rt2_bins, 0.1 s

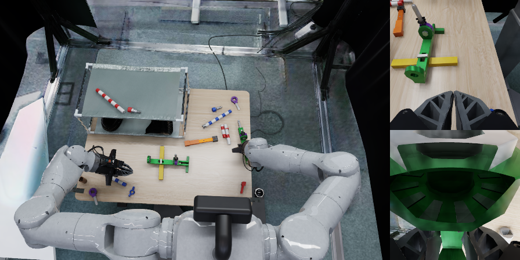R 445 -156 24, 42 7 -90, -18 98 -1, 22. L 269 346 104, 0 -71 -71, -100 0 0, 0. Camera -23 53 1304, 38 2 -92, 5 -100 0

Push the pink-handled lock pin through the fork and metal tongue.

0 127 129 136 127 129 131 226 128 128 128 128 128 128 255
